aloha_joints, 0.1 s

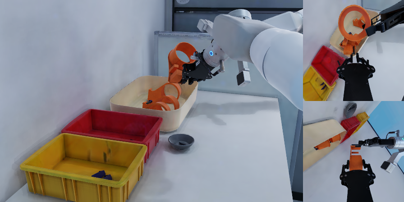R joints 60 70 -79 -91 -72 -10 -29, 534 -195 217, 61 77 -18, -53 57 62, 53. L joints -75 22 81 -92 -70 47 16, 534 -98 179, 56 -52 -65, -80 -55 -25, 13. Camera 339 814 453, 30 -89 -35, -95 -32 0
[-1.314, 0.376, 1.411, -1.605, -1.222, 0.829, 0.275, 0.19, 1.053, 1.217, -1.380, -1.581, -1.256, -0.170, -0.514, 0.76]

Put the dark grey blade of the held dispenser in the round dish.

[-1.326, 0.372, 1.425, -1.590, -1.226, 0.817, 0.255, 0.00, 1.053, 1.216, -1.380, -1.580, -1.256, -0.170, -0.514, 0.18]
